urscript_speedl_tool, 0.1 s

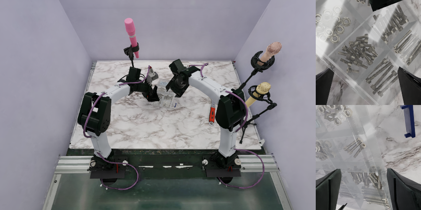R 93 725 515, -10 92 39, 80 31 -52, 54. L -9 736 500, 83 52 20, 41 -32 -86, 77. Camera 840, 1 86 50, 100 -1 0

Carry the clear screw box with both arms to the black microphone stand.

speedl(in_tool([-0.101, -0.052, -0.007, 0.00, 0.00, 0.00]), a=5) # right
rq_move(101) # right
speedl(in_tool([-0.062, 0.015, -0.097, 0.01, 0.01, -0.02]), a=5) # left
rq_move(33) # left
